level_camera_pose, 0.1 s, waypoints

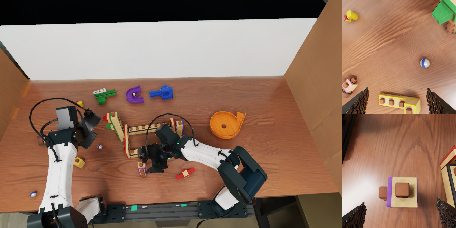R -102 854 323, -71 69 -12, -20 -3 98, 70. L -354 756 419, -13 83 55, 81 41 -42, 57. Camera 964, 0 83 56, 100 0 0
R475713331429569488480497598070 L412689355487583555581541458057

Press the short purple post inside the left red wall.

R469720329429570492490500599070 L411688355487582556581541458057
